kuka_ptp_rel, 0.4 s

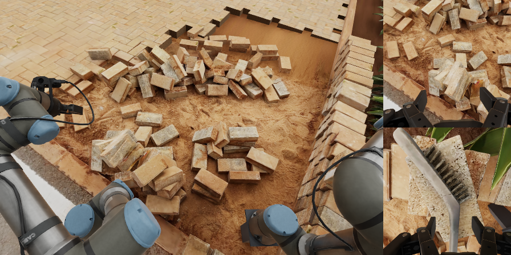R joints -145 -92 -98 -84 102 -299, 206 -836 555, 10 16 -98, -89 45 -2, 62. L joints -45 -54 -111 -85 71 41, 375 455 716, 49 -1 -87, 1 -100 2, 88. Camera -140 -28 1360, 57 -2 -82, -1 -100 1

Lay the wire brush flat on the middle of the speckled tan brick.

R: PTP_REL {A1 -0.02, A2 0.79, A3 9.66, A4 -10.21, A5 -0.01, A6 0.00}
R: GRIP(87.5)
L: GRIP(87.6)
